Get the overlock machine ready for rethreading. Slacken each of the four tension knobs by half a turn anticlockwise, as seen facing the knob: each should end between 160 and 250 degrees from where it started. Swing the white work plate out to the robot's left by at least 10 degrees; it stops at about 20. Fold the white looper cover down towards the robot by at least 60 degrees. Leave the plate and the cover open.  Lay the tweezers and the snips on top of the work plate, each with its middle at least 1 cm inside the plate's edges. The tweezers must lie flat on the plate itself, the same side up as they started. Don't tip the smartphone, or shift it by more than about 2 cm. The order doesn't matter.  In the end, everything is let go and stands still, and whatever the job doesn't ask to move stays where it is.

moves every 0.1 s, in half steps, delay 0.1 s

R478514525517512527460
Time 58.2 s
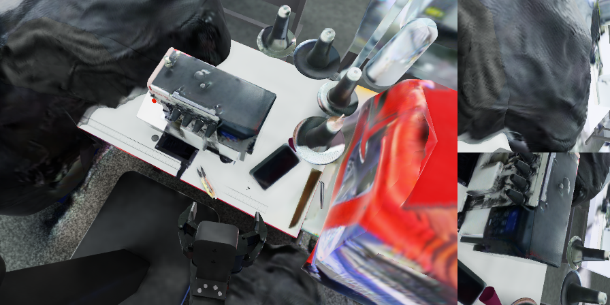C573 R499625266514559580599500483108e436595158 L364625363553558563575503434107e325622256

R455528549533526553460
R446534561539532563460e455522530
R445534563537530564460e484496501
R444542554536528565460
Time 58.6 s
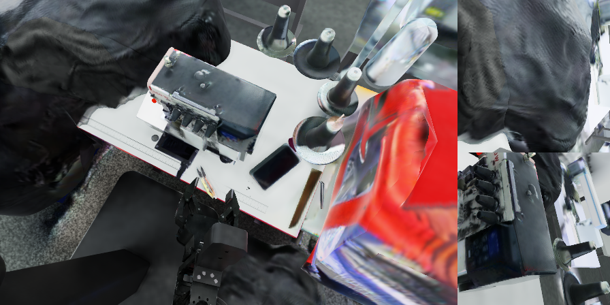C573 R490630278511541591584545470055e429599163 L364625363553558563575503434107e325622256

R440542556536528565472
R439544557536528565488e493506507
R440542558537528564500e498512513
R435544559536526565500
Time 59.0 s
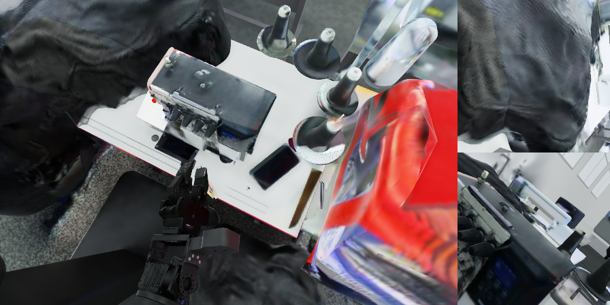C573 R479637289518520596547584474028e426601166 L364625363553558563575503434107e325622256

R435542562536526565500
R438538564537528564500e506538541
R436538563537528564500e515544547
R432536565538526561500
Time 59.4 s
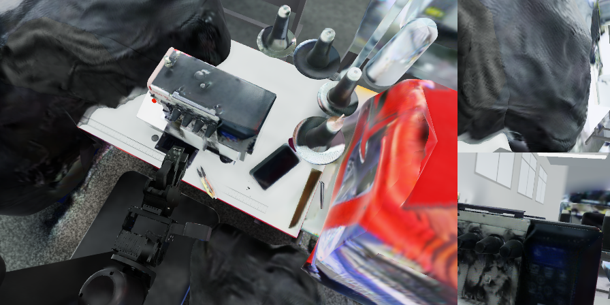C573 R469645301535505594498600495028e426607173 L364625363553558563575503434107e325622256

R433536567538526561500
R459518544522514536500e516532544
R478502521505500509500e514512515
R498498504
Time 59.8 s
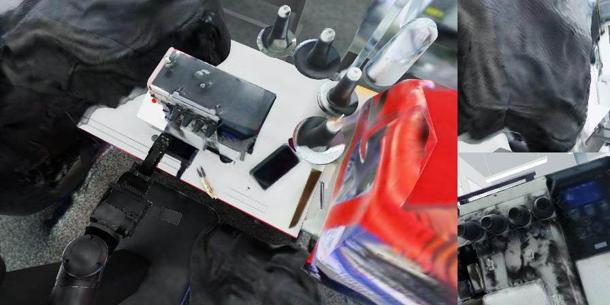C573 R461650309545501589472595513028e427613182 L364625363553558563575503434107e325622256

hold
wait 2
R503498517
R507498534
R509494541e528524534
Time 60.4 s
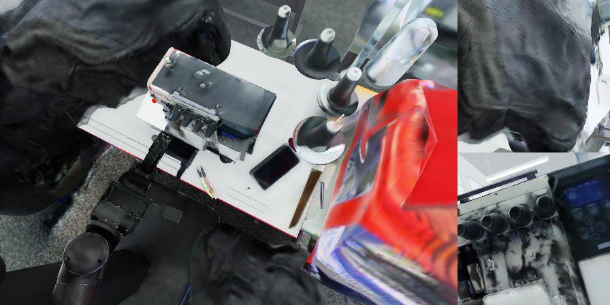C573 R461650312544501590472595513028e429615184 L364625363553558563575503434107e325622256

R509494541e535526534
R506494536
R508496528
R509500518e535514518
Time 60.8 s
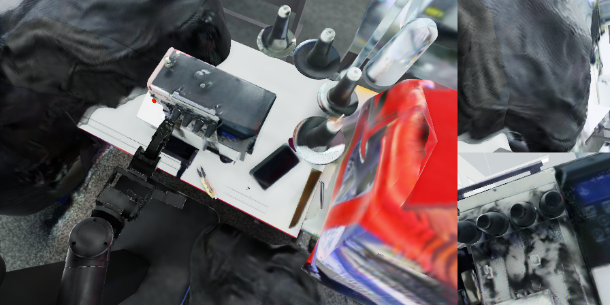C573 R463649319544501590472595513028e434619189 L364625363553558563575503434107e325622256

R508500514e543514516
R499498510501500497480
R496498505502500499480
R498500501500500500488
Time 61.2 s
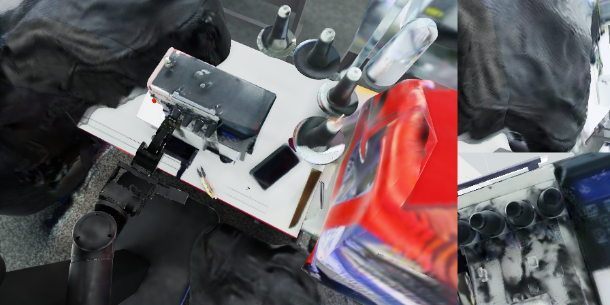C573 R465649321545500589473595513016e438620192 L364625363553558563575503434107e325622256

R498500501500500500492
R498500501500500500492
R498500501500500500492
R498500501481500462490
R498500501461500425490
R498500501457500416490
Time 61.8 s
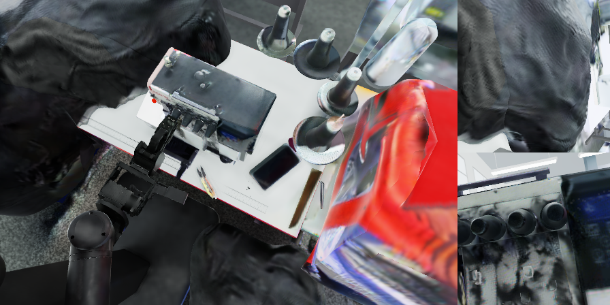C573 R465649321546501589500600499016e441621194 L364625363553558563575503434107e325622256

R497500502456498414490e553512528
R497500502456498414490e560510524
R497500502458496413490
R497500502458498413490
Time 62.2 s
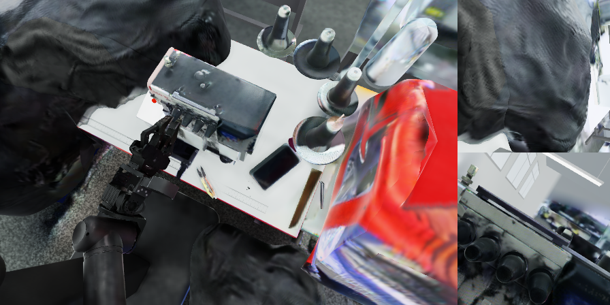C573 R465649320547502588558574468016e449622197 L364625363553558563575503434107e325622256

R499500503455498412490
R499500503455498412490
R499500503455496412490
R499500503454496414490
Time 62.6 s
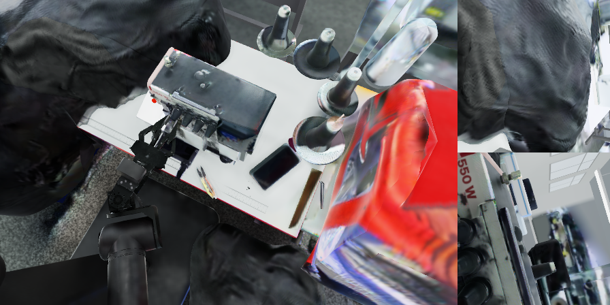C573 R465648320547500588588510453016e458621195 L364625363553558563575503434107e325622256

R498500501455498415490
R497500502455498415490
R498500504455498415490
R497500502455498415490
